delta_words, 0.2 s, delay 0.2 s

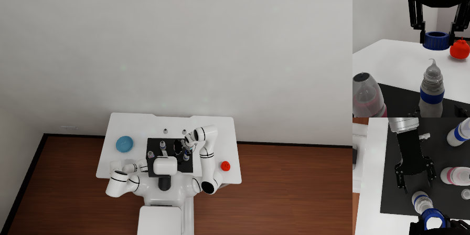R 102 1297 393, 0 100 1, -12 -1 99, 38. L 53 1408 374, 83 47 30, 34 0 -94, 61. Camera 1480, 1 88 47, 100 -1 0

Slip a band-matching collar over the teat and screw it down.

R left 1 down 8 tipaway 0 close 38 L right 7 down 5 away 3 tipaway 0 open 1
